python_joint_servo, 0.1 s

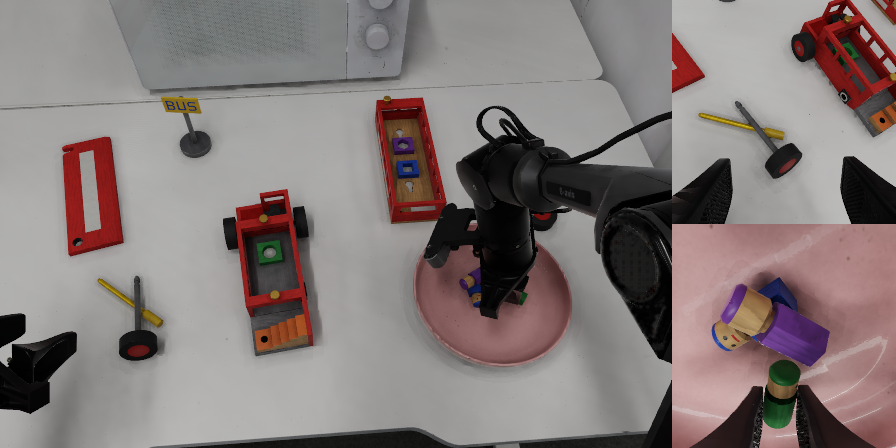R joints 11 113 -64 -18 59 -36, 298 -309 35, -17 -31 -94, 87 -50 1, 17. L joints 3 48 -18 -53 36 65, 216 224 178, 63 -40 -67, -42 -90 15, 59. Camera 0 -54 693, 53 -4 -85, -7 -100 0
right.servo_j([0.184, 1.964, -1.110, -0.323, 1.032, -0.636])
right.gripper.move(0.017)
left.servo_j([0.056, 0.844, -0.320, -0.933, 0.626, 1.128])
left.gripper.move(0.059)

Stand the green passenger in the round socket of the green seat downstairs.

right.servo_j([0.183, 1.787, -1.144, -0.299, 1.131, -0.708])
right.gripper.move(0.012)
left.gripper.move(0.060)
